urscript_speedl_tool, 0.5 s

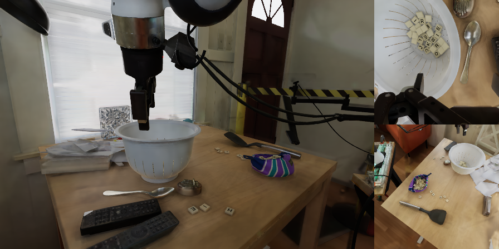R -91 96 455, -3 91 41, 1 41 -91, 88. Camera 319, 0 24 97, 100 -2 0

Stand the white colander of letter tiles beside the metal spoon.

speedl(in_tool([0.000, 0.000, 0.003, 0.00, 0.00, 0.00]), a=5)
rq_move(0)
